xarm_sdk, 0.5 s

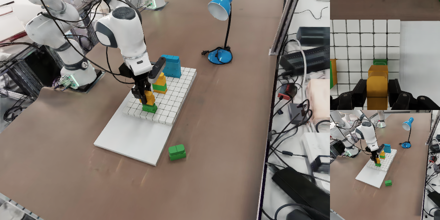R 492 -129 124, 0 0 -100, 1 -100 0, 31. Camera 857 -626 722, -33 57 -75, 92 37 -12
arm.set_servo_cartesian([491.8, -128.7, 123.6, 179.9, 0.1, 0.3])
arm.set_gripper_position(413)

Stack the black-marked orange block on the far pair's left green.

arm.set_servo_cartesian([493.4, -127.0, 122.7, 179.6, 0.3, -0.6])
arm.set_gripper_position(0)
